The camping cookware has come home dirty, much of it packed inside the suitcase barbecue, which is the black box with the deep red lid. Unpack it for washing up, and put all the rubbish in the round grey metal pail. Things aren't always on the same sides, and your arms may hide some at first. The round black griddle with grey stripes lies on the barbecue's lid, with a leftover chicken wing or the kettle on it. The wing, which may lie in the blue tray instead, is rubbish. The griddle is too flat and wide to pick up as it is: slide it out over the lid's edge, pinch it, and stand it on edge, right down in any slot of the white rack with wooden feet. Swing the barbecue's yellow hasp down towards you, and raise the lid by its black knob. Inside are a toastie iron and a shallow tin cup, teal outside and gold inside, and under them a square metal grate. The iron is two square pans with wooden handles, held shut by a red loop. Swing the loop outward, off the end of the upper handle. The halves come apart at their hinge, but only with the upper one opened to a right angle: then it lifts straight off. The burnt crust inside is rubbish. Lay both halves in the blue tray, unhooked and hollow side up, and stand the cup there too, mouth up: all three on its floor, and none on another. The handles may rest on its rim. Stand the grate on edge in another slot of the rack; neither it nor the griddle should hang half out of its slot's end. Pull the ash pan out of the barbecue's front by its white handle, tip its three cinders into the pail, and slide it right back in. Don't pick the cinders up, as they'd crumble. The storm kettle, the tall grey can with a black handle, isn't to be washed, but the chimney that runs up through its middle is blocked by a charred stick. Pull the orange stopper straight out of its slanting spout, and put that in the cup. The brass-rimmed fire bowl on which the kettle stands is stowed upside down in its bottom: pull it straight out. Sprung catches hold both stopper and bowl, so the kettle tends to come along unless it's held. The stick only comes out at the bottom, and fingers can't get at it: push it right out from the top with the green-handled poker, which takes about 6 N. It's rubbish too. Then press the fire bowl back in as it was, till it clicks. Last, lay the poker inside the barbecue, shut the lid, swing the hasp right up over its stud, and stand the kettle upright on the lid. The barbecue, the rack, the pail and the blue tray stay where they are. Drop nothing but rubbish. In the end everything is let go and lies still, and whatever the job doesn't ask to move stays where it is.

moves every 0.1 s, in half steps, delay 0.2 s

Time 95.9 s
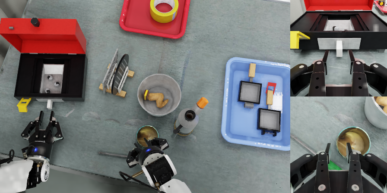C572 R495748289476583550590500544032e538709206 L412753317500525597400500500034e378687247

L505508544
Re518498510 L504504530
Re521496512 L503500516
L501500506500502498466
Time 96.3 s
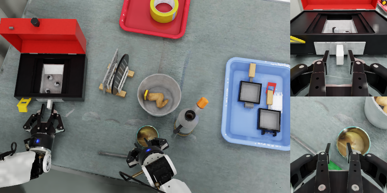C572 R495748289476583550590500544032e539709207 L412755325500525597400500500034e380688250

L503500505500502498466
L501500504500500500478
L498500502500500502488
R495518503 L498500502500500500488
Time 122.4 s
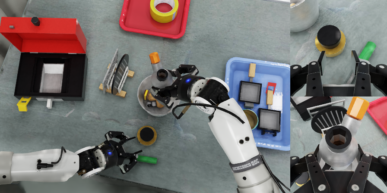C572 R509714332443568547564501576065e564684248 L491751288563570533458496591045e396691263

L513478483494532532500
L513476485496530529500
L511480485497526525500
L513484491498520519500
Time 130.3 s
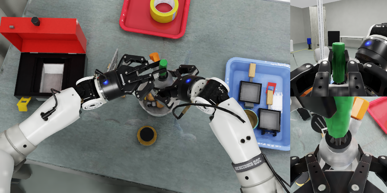C572 R509714332444568547565501576065e565683248 L510683330593481531468500595020e409691272

L500478498
L498458502
L498446502
L498436502
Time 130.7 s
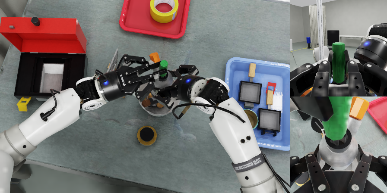C572 R509714332444568547565501576065e565683248 L510681329593482531468501595020e408690272

L498436500
L496432503e500490510
L496432503e502490512
L500432500
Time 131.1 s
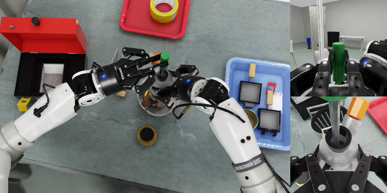C572 R509714332444568547565501576065e565683248 L510669330593482531468501595020e407688274

L500432498
L498432500
L498432502
L498436500
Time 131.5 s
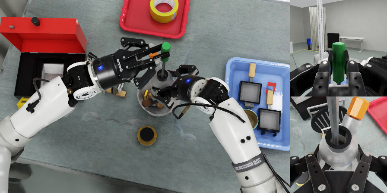C572 R509714332444568547565501576065e565683248 L509657329593482531468501595020e408685277

L498438500
L498462500
L500484500
hold
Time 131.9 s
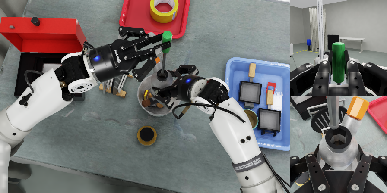C572 R509714332444568547565501576065e565683248 L509645330593482531468500595020e408682280

hold
L481522506498498511490
L464546512496496521490
L438576517493494534490
L426594519490494543490
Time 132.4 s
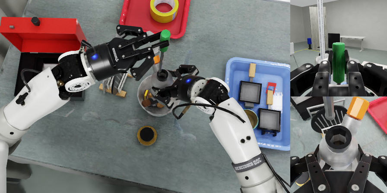C572 R509714332444568547565501576065e565683248 L507647330594486532467499595020e406680280

L417602523491494547490
L417602523491494545490
L415602524491492545490
L415604522491492547490
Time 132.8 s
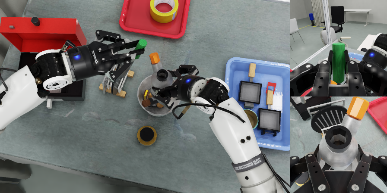C572 R509714332444568547565501576065e565683248 L493665334592516536465495593020e393676278

Re507492505 L415602524491492547490
Re507490505 L415600524491492547490
R504498501 L415598524493492544490
L415598524493492544490
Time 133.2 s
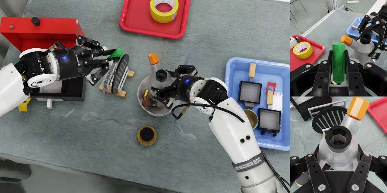C572 R509714332443568547564501577065e566683248 L474689339577551538462488592020e385671275

L415598522491492547490
L417596521491494545490
L417594523491494545490
L417596523491492545490
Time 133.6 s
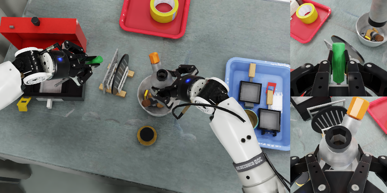C572 R509714332444568547565501576065e566682248 L458707343558572538463482591020e383668275

L420594520491492545490
L418596519491494545490
L432590518494496538490
L444586516494496532490
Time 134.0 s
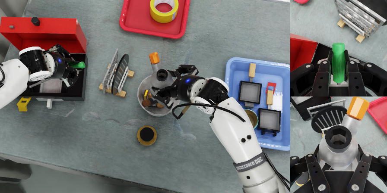C572 R509714332444568547565501576065e566682248 L439729348525590535466475590020e387669278

L473568506495498517490
L494554501
L502534498
L499520494
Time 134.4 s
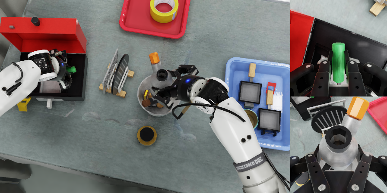C572 R509714332444568547565501576065e566682248 L432742350512594533467472590020e392672280

Re507492503 L498508498500500500514
Re507492503 L498508498500500500513
L497506496498500500511
L497504496e499492504
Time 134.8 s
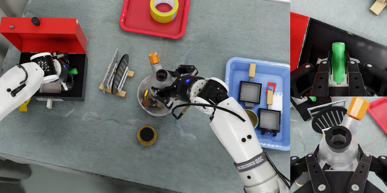C572 R509714332443568547565501576065e567681249 L432745350512594533468472590025e394673280

L496492493
L493476495
L491458487
L490442484502498500500
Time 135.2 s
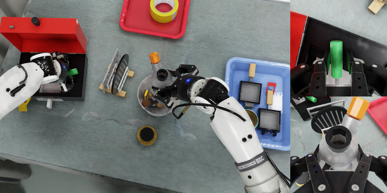C572 R509714332444568547565501576065e567681249 L432745349511594532468473591032e392672280

L487424495504480491512
L485412505507466484512
L482412512510458480508
L482418514510456478500
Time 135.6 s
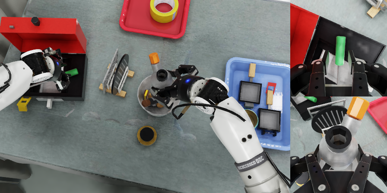C572 R509714332444568547565501576065e567681249 L430731348512593536458472586039e385668278

L483420516508454478500
L485420517510454478500
R495502476494498501490 L486422519510454478500
R488504453491494504490 L484424520510454478500
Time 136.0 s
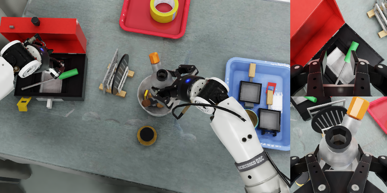C572 R509714332444568547565501576065e568681248 L427711352513587549425476562044e380664275

R482510422485490507490 L475436536510456478500
R478514402481488508490 L465446550510456478500
R475524399479486508490 L461464559510454478500
R472534404479486508490 L462476563509454476500
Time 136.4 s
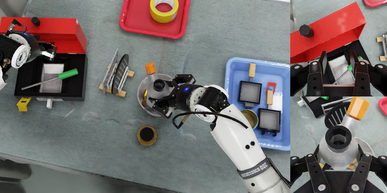C572 R506715321439569539560509579065e569683244 L422699358509582557408485535044e379663275

R481548449481490506490 L468494552506464480500
R490556492485492505490 L474504542505472485500
R496534509493496504490 L488508523502484491500
R495508503 L499504506
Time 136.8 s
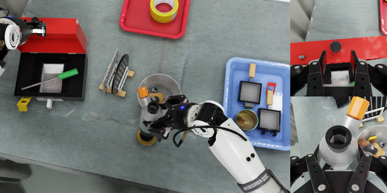C572 R501722307432570524553523582065e571686239 L414695370502577564400498506044e383664278

R496500501
hold
R496500499
hold
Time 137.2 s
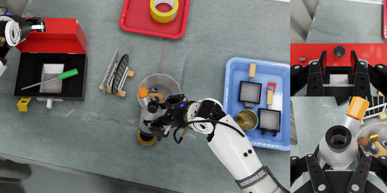C572 R501725308431569522551525582065e569686240 L413695371501576564400500501044e384665279

hold
hold
hold
R500506498
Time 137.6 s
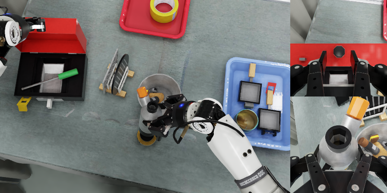C572 R501725308431569522551525582065e569687240 L413695371501576564400500501044e384665279

R500512498
R502516498
R502512498
R500512498
R500514498
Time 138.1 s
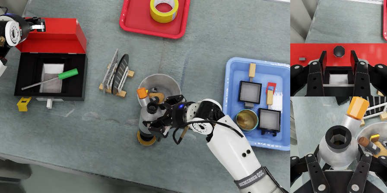C572 R501727308431569522551525582065e569687240 L413695371501577564400500501044e384665279

R499518496500500498490e505494503
R501512496e507492505
R506510499
R504512501
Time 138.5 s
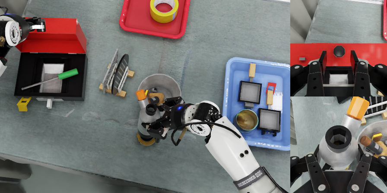C572 R500729307431569521551525582065e569687240 L413695371501577564400500501044e384665279

R504516499
R502512498
R498506492
R496504489e508494500
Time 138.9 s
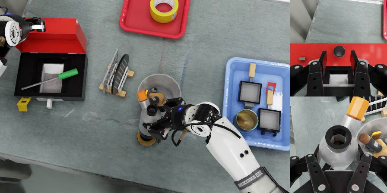C572 R501731307432570522551525582065e569687240 L413695371501577564400500501044e384665279

R498504488e510492500
R502502491
R500500490
R500502488
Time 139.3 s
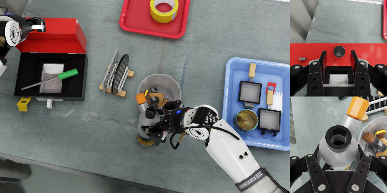C572 R500732305431570521551525582065e570686239 L413695371501577564400500501044e384665279

R501504487
R500504488
R500504488
R499506486504498497490
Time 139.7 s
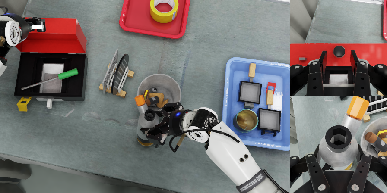C572 R499731303431569522551525582065e571687238 L413695371501577564400500501044e384665279

R501506485509500496490
R500506488507500496490
R499506486507500496490
R499506486511500496490
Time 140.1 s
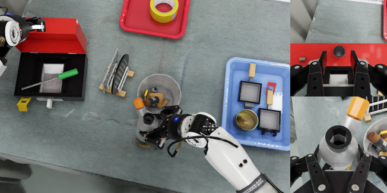C572 R498732301432569524551520584065e572687236 L413695371501577564400500501044e384665279

R499506486509500496490
R501506485509502496490
R499506486511502496490
R499506486509500496490
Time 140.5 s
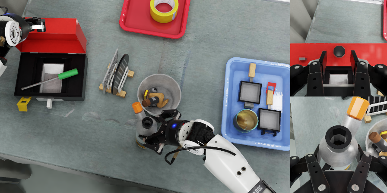C572 R498732299434569529551513585065e573689233 L413695371501577564400500501044e384665279

R499504486510500498490
R499504486512500498490
R499506486507500496490
R500510492
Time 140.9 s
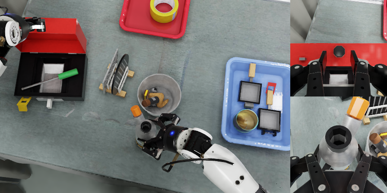C572 R497732297436568535552504586065e573690229 L413695371501577564400500501044e384665279

R502514498
R504516499
R502516500
R500516498
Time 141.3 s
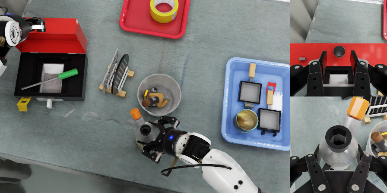C572 R497734296436568537552502586065e574690228 L413695371501577564400500501044e384665279

R502516498
R502518498
R502518500
R500514500
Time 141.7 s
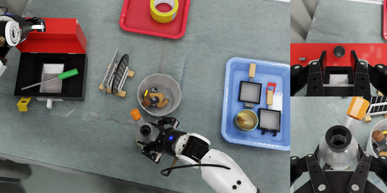C572 R497736296436568537552502586065e573691228 L413695371501577564400500501044e384665279

R502514498
R505514495
R500500500500500500490
hold
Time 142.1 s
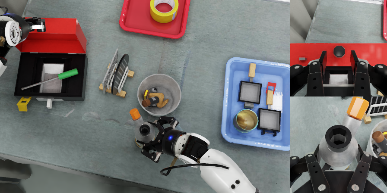C572 R496737297436567537551502586065e572691228 L413695371501577564400500501044e384665279

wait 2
L502512508
L503524516502502502500
L508532517
L507534515
L506526509
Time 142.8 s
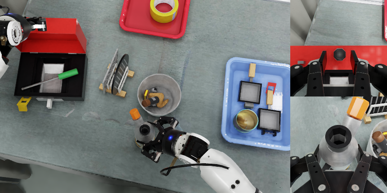C572 R496737297435567537551502586065e572691228 L413699374501575566400500502044e386666279

L505514505
L503506504502500500475
L502504502502500500475
L502504500500500500483
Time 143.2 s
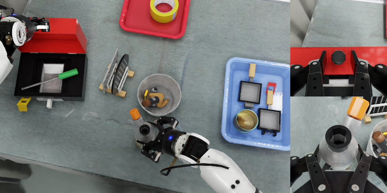C572 R496737297436567537551502586064e572691228 L413702376501576565400500502040e388667280

L502504500500500500495
L502504500500502500495
L502502500500502500495
L502502469506500499505
L500502441514500499500
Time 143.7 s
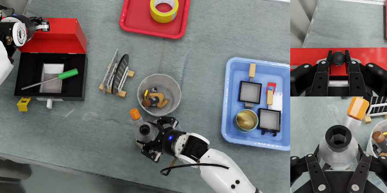C572 R496737297436567537551502586064e572691228 L413702376501575566400500502024e387668279

L498510421520502500500
L497516415522502499500
L496526411521502502500
L494532413521500502500
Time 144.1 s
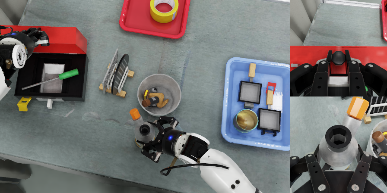C572 R496737297436567537551502586064e572691228 L414702365502567575400501501024e379672269

L495542415520500500500
L496550419520502500500
L494560424518502500500e495546407
L495566426518500500500e507550405
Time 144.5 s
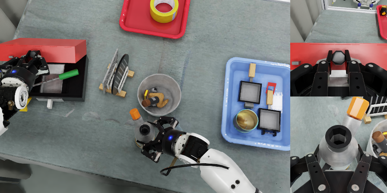C572 R496737297436567537551502586064e572691228 L413708349502552585400501502024e372678252

L496578431518498498500
L497584435516498501500
L497590445516498501500
L496594452516500499500
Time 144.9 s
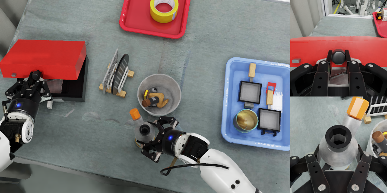C572 R496737297436567537551502586064e572691228 L413720335502534594400500502024e374687234

L496590462516500499500
L496582470516498499500
L496558482510498500500
L498538488504498501500
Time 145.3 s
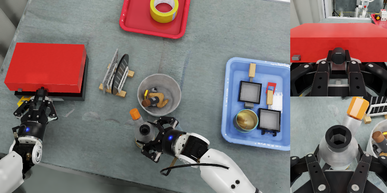C572 R496737297436567537551502586064e572691228 L413734328503522598400501503024e380694225

L499516496502500502515
L500506500500500500515
R500500500500500500522 L501498504502500500511
R500500500500500500522 L501498504
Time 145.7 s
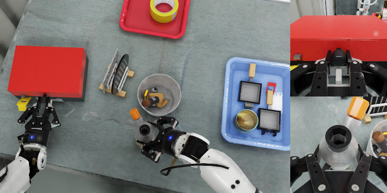C572 R496737297436567537551502586064e572691228 L413741326502519598400500502031e384697223

R500500500500500500519 L498494478
R500498502500500500505 L496488452
R513484495 L467510421494508501463
R524472489 L442528408490516502463
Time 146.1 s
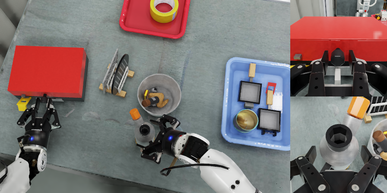C572 R497737297436567537551502586084e573691227 L413740324502518598400501502038e383696221

R536464486 L414550428487518505475e453452463
R537464482 L400564453487518505495e465466491
R538464484 L416552501491512504500
R534466485 L445538538493510504500
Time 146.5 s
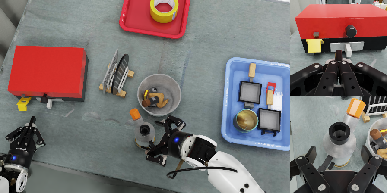C572 R501732294435567537551502586085e577689225 L402747309514524596401501514000e375689214

R521480492 L477512539498506502500
R510494498 L491500518
hold
hold
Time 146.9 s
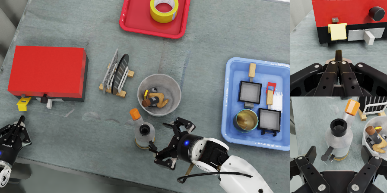C572 R506727292436567537551502586085e582685222 L392753312518528594402500519000e374688219

hold
L502500508
L502500512
L503498516
L502500510
L502500510500502500500
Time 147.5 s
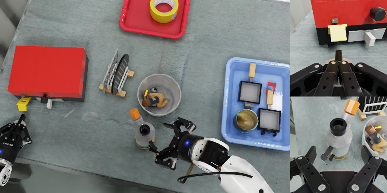C572 R506727292436567537551502586085e582685222 L392753314518528594402500519000e374688220

L504500511
L503498516
L502500510
L504498509
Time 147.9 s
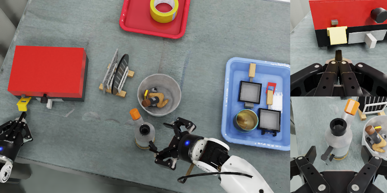C572 R506727292436567537551502586085e582685222 L393753316519529594402500520000e374689222

L504498511500502498500
L503496514
L500492508
L501486504
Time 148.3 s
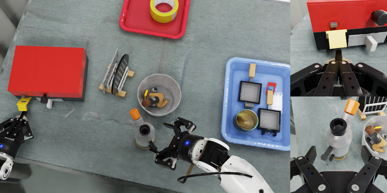C572 R506727292436567537551502586085e582685222 L393753318520529594402500520000e375689223

L498484502
L498490500
L496490503
L497488505
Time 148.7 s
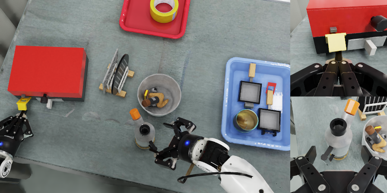C572 R506727292436567537551502586085e582685222 L394751319520529594402501521000e374688223

L497484507
L497490505
L497490505
L497488507
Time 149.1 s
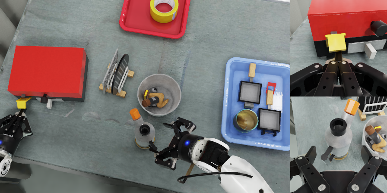C572 R506727292436567537551502586085e582685222 L394749320520529594402501521000e373687223

L498484509
L499490504
L499490504
L497490507
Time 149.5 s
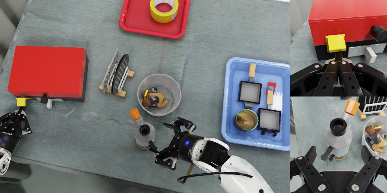C572 R506727292436567537551502586085e582685222 L394747321520529594402501521000e372687223

L496488511
L498490509
L500488510
L499488513
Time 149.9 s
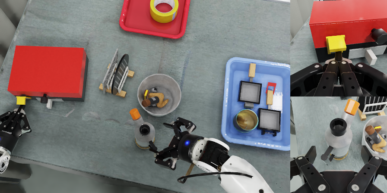C572 R506727292436567537551502586085e582685222 L394746322520529593402501521000e372686224

L499488513
L499488513
L500490512
L499488515
